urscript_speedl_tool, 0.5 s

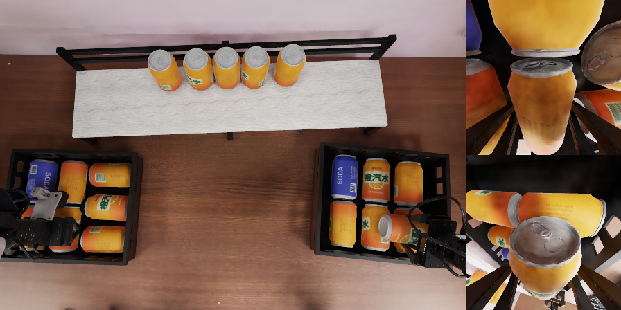R 404 744 -36, -24 93 30, -11 28 -95, 65. L -447 811 -39, 10 99 -2, 99 -10 -2, 66. Camera 849, -1 98 19, 100 1 0

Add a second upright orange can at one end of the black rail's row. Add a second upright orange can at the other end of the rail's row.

speedl(in_tool([-0.009, -0.015, -0.042, 0.02, 0.00, -0.01]), a=5) # right
rq_move(187) # right
speedl(in_tool([0.004, 0.002, -0.062, 0.02, 0.03, 0.00]), a=5) # left
rq_move(189) # left
